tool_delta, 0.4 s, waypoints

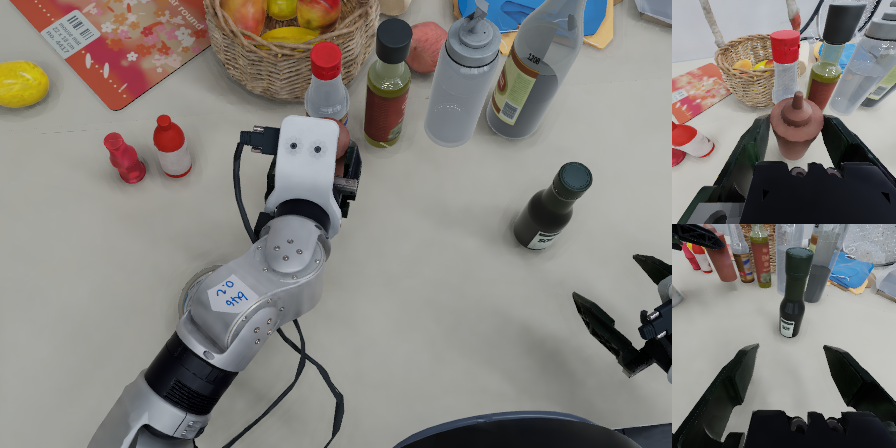R 260 587 178, -45 43 78, 87 0 49, 69. L -11 555 312, 15 39 91, 99 1 -16, 49. Camera 668, 0 93 38, 100 0 0

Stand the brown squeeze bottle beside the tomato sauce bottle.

R500500500500500500501 L499426514528498488490
